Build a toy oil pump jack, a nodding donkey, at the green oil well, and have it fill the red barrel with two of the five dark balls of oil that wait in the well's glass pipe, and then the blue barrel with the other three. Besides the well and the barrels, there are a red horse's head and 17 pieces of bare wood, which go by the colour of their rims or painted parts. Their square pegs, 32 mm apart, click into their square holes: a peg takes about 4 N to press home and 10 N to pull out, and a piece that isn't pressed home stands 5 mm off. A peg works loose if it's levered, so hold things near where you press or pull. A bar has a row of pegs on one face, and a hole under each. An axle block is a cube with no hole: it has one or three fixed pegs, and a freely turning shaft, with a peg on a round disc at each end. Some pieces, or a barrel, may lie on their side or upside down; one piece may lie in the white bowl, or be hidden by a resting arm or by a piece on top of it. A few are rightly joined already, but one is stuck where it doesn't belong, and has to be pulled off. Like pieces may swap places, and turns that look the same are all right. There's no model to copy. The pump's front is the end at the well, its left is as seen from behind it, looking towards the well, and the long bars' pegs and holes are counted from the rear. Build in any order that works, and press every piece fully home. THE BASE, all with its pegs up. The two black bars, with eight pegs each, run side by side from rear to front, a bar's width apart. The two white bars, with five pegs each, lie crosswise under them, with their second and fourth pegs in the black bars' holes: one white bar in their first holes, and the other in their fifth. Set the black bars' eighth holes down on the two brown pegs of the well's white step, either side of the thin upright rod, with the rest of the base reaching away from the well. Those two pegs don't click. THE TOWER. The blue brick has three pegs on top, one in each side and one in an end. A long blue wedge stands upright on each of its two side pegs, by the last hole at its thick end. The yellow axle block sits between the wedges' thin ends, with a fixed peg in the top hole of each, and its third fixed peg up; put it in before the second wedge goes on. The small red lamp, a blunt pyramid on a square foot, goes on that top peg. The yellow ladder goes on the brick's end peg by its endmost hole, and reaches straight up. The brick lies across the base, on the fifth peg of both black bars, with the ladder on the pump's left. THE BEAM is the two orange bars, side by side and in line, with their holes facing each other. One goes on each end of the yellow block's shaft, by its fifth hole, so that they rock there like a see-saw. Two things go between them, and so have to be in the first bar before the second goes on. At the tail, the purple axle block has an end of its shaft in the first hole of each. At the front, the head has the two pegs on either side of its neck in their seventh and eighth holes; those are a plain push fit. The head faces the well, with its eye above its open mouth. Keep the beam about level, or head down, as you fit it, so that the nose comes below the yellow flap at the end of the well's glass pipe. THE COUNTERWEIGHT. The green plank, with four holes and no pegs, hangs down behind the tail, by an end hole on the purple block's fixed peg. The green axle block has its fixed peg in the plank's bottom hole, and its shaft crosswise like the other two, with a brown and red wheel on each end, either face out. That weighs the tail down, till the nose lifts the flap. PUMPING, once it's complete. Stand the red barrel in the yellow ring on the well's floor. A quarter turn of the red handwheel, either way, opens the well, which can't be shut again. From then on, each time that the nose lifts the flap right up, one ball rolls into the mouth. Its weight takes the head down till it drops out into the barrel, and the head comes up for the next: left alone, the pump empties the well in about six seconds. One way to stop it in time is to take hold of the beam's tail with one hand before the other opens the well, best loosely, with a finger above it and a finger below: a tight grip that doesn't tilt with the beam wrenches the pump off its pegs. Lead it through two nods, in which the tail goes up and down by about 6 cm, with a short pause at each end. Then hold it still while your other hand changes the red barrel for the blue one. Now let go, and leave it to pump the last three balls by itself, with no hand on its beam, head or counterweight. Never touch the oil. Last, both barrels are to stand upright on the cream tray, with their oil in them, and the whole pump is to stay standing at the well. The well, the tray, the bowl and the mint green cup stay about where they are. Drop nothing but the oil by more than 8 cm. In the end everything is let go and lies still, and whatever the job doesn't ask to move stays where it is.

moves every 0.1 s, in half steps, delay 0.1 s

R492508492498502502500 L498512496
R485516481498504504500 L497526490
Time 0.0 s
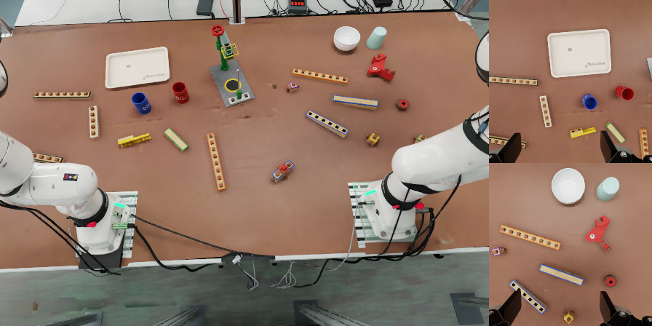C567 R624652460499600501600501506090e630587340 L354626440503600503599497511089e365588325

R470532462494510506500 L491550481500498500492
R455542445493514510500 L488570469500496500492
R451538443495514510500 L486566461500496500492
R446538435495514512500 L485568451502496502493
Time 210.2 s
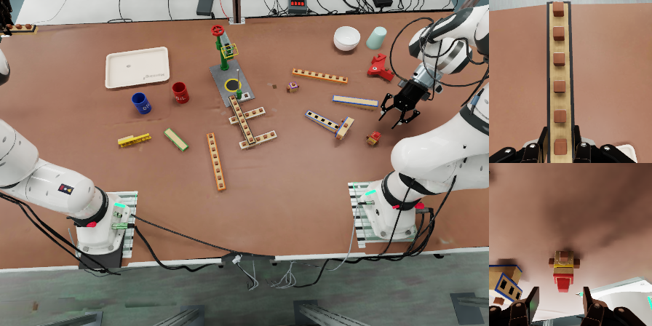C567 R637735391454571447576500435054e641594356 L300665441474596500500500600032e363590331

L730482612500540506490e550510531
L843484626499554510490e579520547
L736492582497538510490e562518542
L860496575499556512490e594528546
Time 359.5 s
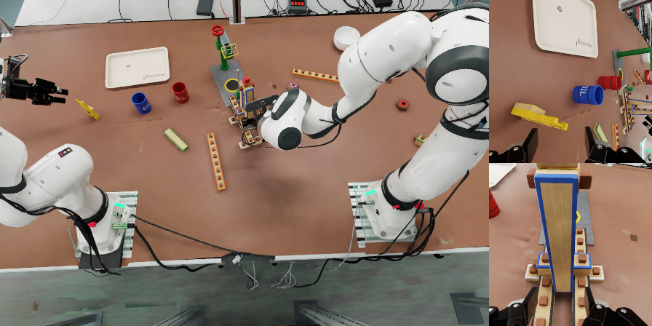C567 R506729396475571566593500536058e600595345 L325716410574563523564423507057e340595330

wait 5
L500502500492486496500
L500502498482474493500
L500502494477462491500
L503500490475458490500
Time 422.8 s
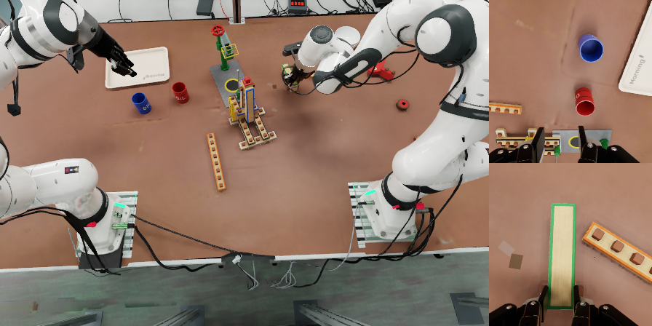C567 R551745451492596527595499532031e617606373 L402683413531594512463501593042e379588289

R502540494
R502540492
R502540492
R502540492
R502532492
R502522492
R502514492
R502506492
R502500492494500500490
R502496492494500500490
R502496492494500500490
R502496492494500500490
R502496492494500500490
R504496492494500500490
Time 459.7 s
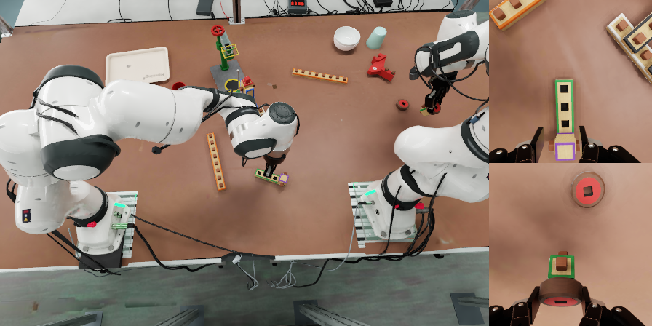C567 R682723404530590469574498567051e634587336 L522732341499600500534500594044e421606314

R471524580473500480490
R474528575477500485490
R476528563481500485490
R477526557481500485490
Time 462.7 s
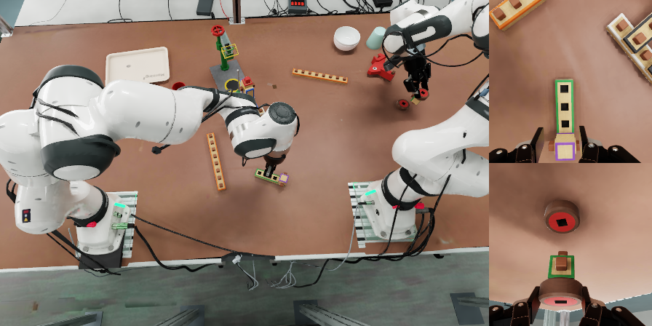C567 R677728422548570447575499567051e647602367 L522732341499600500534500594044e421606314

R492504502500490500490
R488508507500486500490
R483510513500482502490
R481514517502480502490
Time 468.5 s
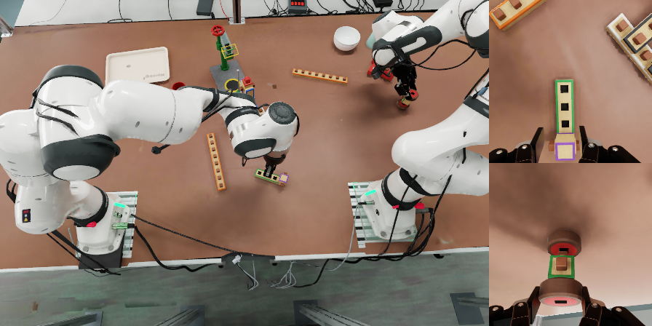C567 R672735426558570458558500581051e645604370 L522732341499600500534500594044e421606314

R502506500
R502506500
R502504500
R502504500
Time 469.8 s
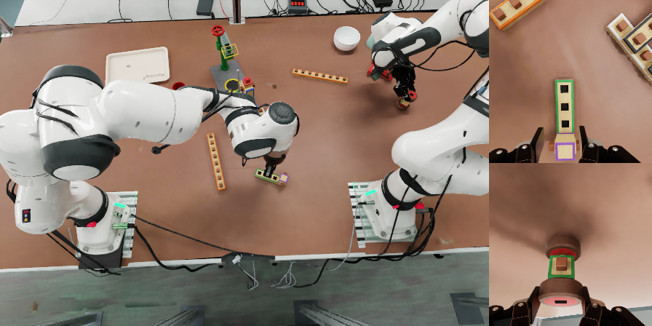C567 R672737427558570458558500581051e645605371 L522732341499600500534500594044e421606314

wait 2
R502502500
R500504500
R500506500
R500508500
R500510500
R500514500
R500518500
R500520500
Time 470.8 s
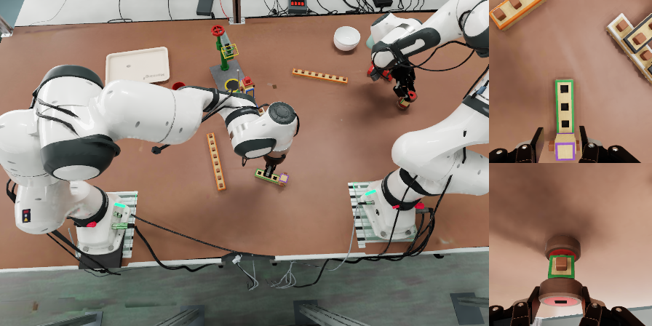C567 R672738427558570459558499581051e645605372 L522732341499600500534500594044e421606314

R500524500
R500526500
R500528500
R500528500
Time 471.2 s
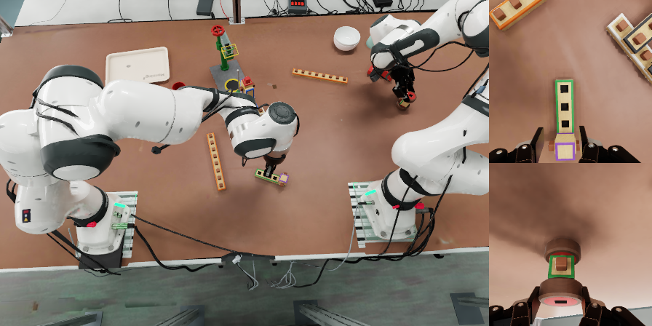C567 R672739427559570459558499581051e645606372 L522732341499600500534500594044e421606314

R500532500
R500536500
R500540500
R500544500
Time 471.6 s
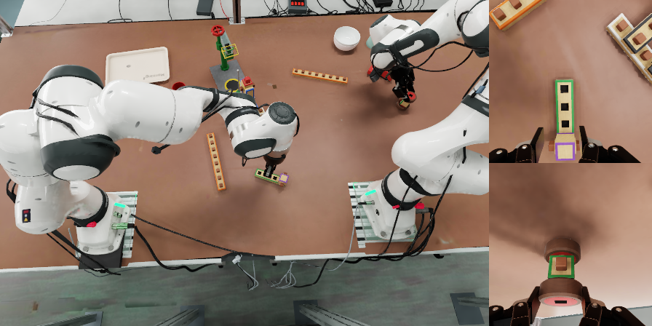C567 R672739427559569459558499581051e645606372 L522732341499600500534500594044e421606314

R500544500
R500546500
R500546500
R500546500
R500546500
R500544500
R500534500
R500524500
R500514500
R500504500
R500500500
R500496500
hold
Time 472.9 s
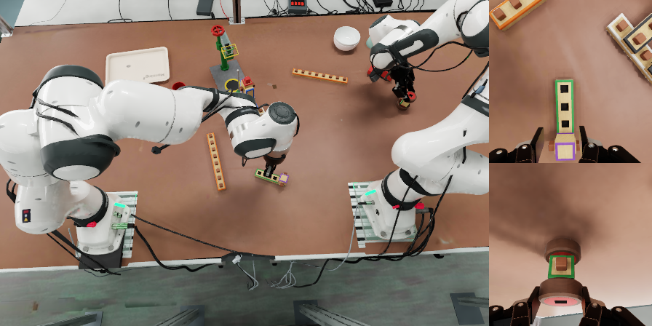C567 R673739427560569459558498581051e645606373 L522732341499600500534500594044e421606314

R498496498
R498496496
R498496494
R498496494
R498496494
R498496494
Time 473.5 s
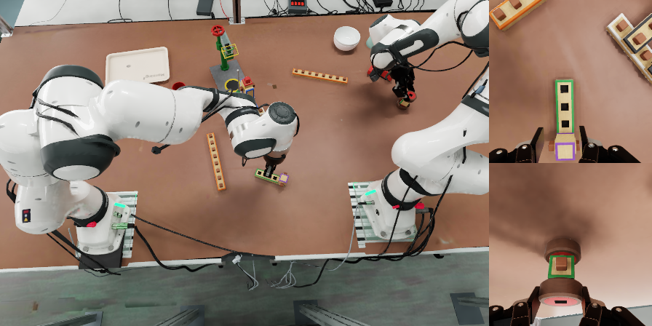C567 R673739427559569459558498581051e645606373 L522732341499600500534500594044e421606314

R496496494
R496496494
R494496494
R494496496
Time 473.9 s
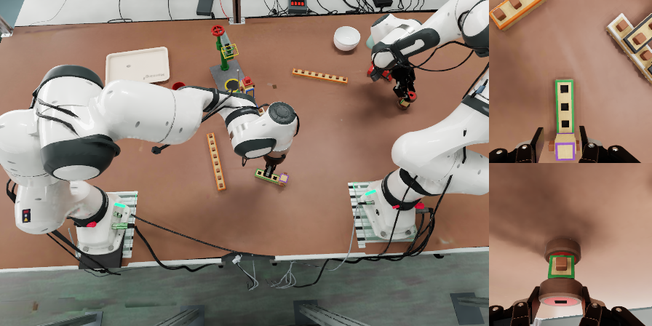C567 R673739427558570459558499581051e645606372 L522732341499600500534500594044e421606314

R494496496
R496496496
R498496496
R502496496
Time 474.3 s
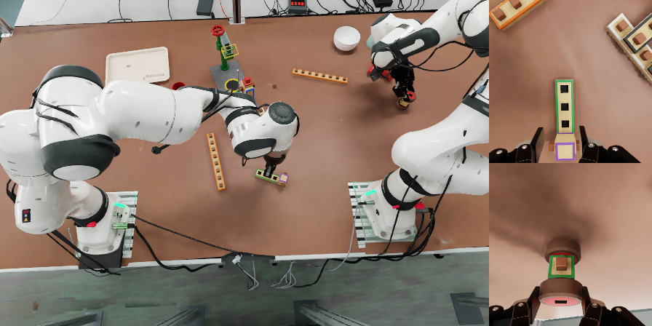C567 R672739427558570458559500581051e645606372 L522732341499600500534500594044e421606314

R502496496
R504496498
R502498498
hold
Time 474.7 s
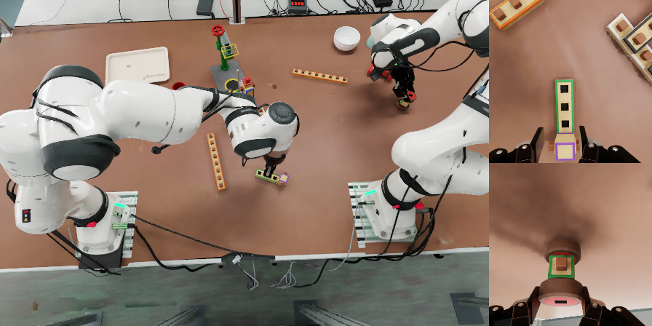C567 R672738427558570458558500581051e645605372 L522732341499600500534500594044e421606314

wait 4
R502492502 L500498500500504498500
R502484502 L500496502502510498500
R500464500 L498490502502522494500
R498446498 L496486504505532490500
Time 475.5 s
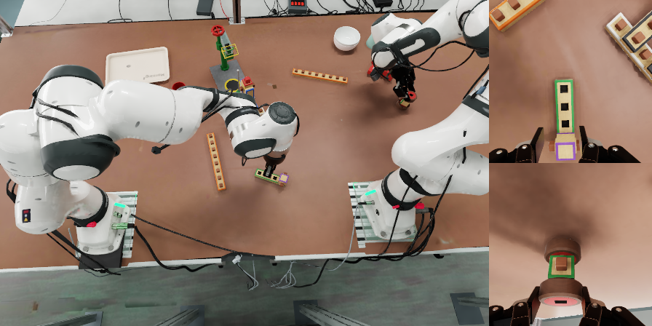C567 R672738427558570459558499581051e645605371 L522731341499600501536500593044e421606314

R481434487498508502490 L494480506507540488500
R467426476496514504490 L490476507509546486500
R444436465496522506490 L487476509511546487505
R428448460496528508490 L487476511511544487505
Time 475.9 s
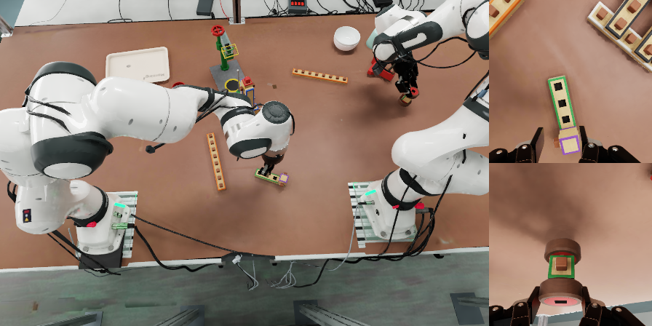C567 R669730425555571456562500578051e643601367 L522729341505600502553496584044e418604314

R434466462496526508490 L487480509511536491500
R432474462494530506490 L489482509511536491500
R428478460494534506490 L491482510513536491500
R428478462494534504490 L493484510513534491500
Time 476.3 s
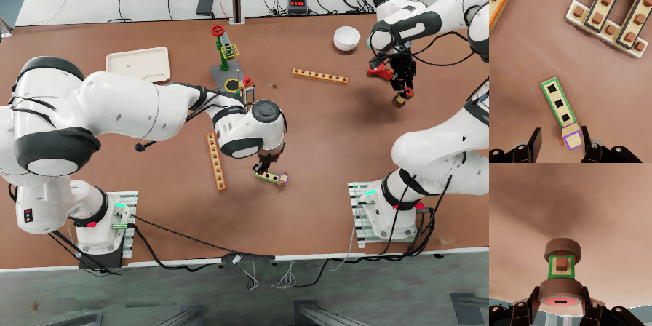C567 R659724420544573448572506569051e640598363 L521726342511599504568490572049e414601314

R422476465494536504490 L491482510513536491500
R418472465494538504490 L491480510513536491500
R422470469494536502490 L491480510513534491500
R420470469492536502490 L491480510515534491505
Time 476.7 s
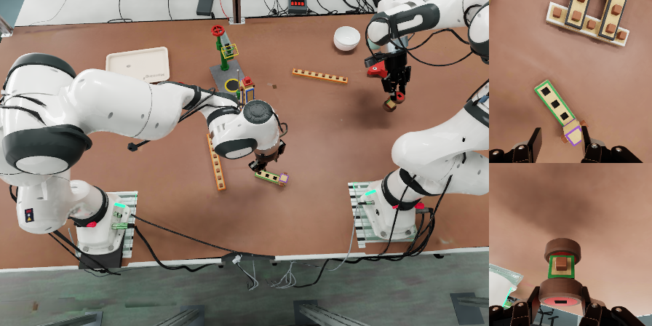C567 R647722413530573439583511554051e639597362 L520724342516599506579484559049e411599314

R418468467490536501490 L491480510515536491505
R422470469490534501490 L492482508514534493505
R420470469488534501490 L491480510514536493500
R416468469488536501490 L491478510514536493500
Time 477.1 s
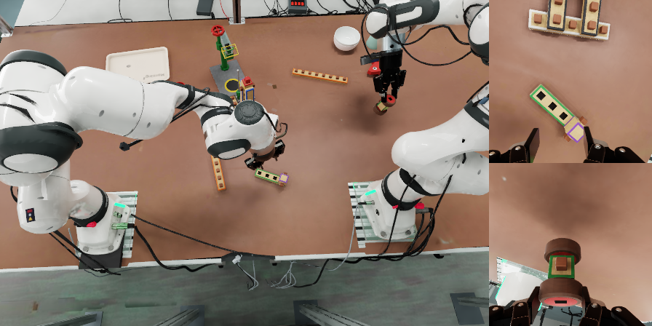C567 R636719407516572432591516538051e638596361 L519722343521597508587478544054e408597314

R420470469488534501490 L493480510514534493500
R420470467488534501490 L493478510516534493500
R418468463486534501490 L493478510517536491500
R422470463486532499490 L494480508517534491500
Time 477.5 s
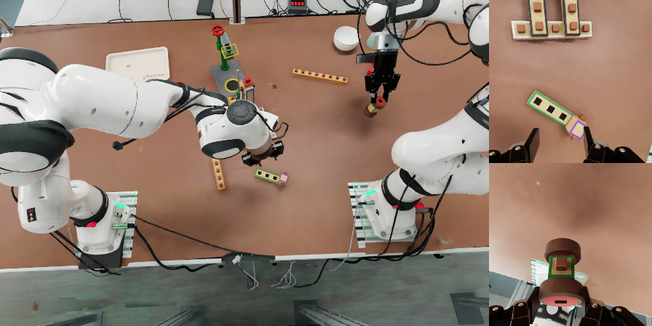C567 R623715402501568427596521520051e638596360 L518720344526596510592473527054e405595314

R420470459484532499490 L492478508516534493500
R416470457482532499490 L491478510518534493500
R422472457482530499490 L494478508516532493500
R420474457482532499490 L494476508518534493500
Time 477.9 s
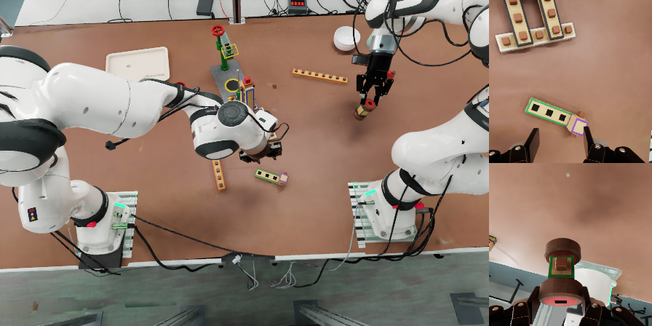C567 R611712397486563423597524502051e637595359 L518718345531595511594468509054e402594313

R418474455480532499490 L494476508518534493500
R424476458482530499490 L494478508518532493500
R420480455480530499490 L494476508518532493500
R416482455478532499490 L494476508520534493500
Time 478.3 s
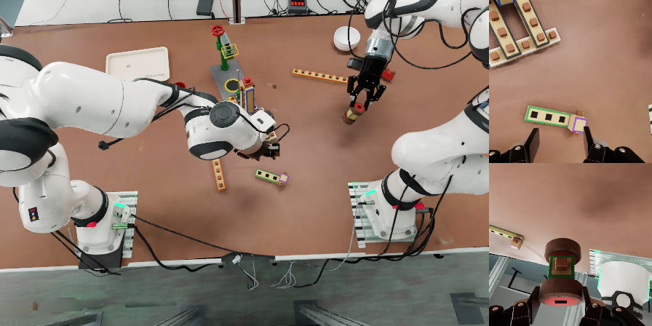C567 R600710391472555422595526484051e636594357 L517716345535593513593466491054e400593313

R422486459480528499490 L494478508520532493500
R420492459480528499490 L494476508520532493500
R416496459480530499490 L494476508520534493500
R420498463480528499490 L494476506520532495500
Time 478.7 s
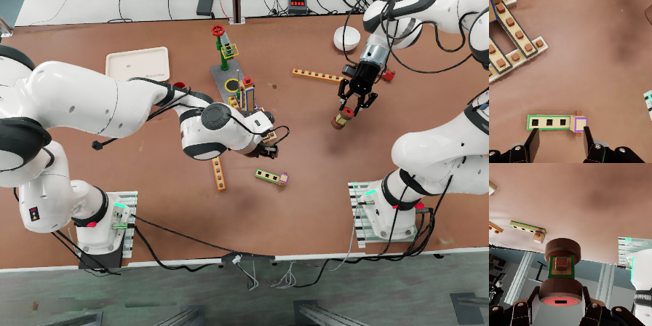C567 R588708385459546421591525467051e635593356 L516713346540590515590465473054e397592313

R418498461478528499490 L494476508520532495500
R414498459478530499490 L494474506522532493500
R420498463478526499490 L496474506520530493500
R418500461478526499490 L494474506522532493500
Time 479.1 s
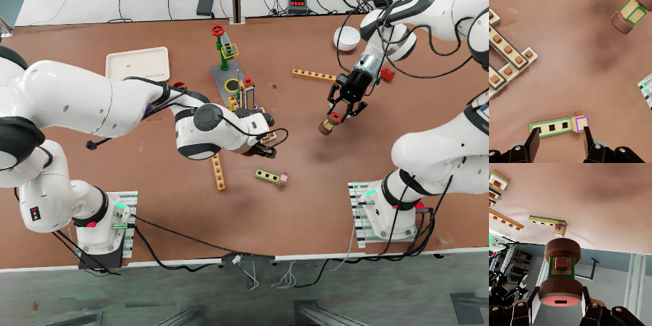C567 R576708379446536424584523451051e634593356 L516711347545588517583466456054e395591312

R414498459476526499490 L494474506524532495500
R420498463476524499490 L494474506522530495500
R418498461474524500490 L494474508522530495500
R414498461472526500490 L493472510524532495500
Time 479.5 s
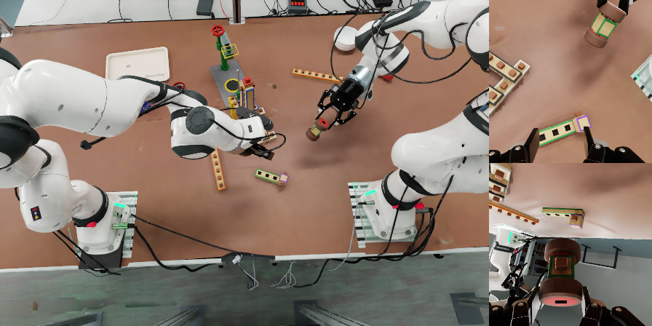C567 R564708374435527429576518437051e633593356 L515709347549585519575470441054e393590312

R418498463474524502490 L493474510522528495500
R414500461472522502490 L493474510524528495500
R410500461470522504490 L493472510524530493500
R416500465470520504490 L493474510522526493500
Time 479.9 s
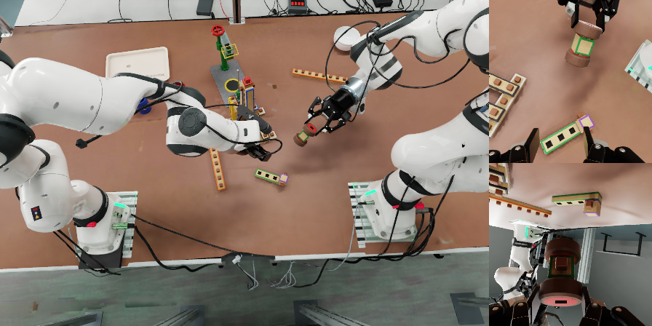C567 R553707368425517436566512426051e631593356 L514707348553582520564477427054e391589312

R412502463468520506490 L494474506520524495500
R410502463465520508490 L494476504520522495500
R412504465465518508490 L498476502518520495500
R418504467467514510490 L500478502512514495500
